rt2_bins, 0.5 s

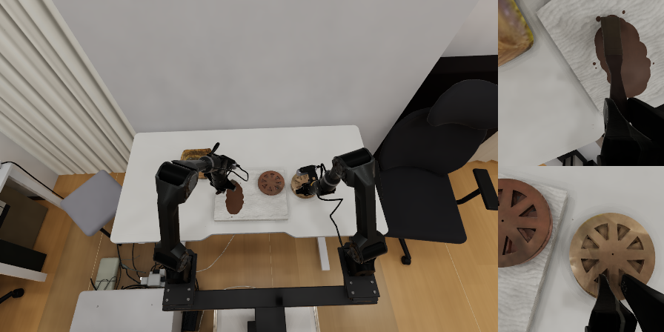R 336 -207 59, 41 10 -90, 23 -97 0, 22. L 316 175 127, -1 2 -100, -53 -85 -1, 20. Camera -189 45 1166, 51 1 -86, -3 -100 -3

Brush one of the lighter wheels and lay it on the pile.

0 128 128 128 128 128 128 199 128 128 128 128 128 128 255
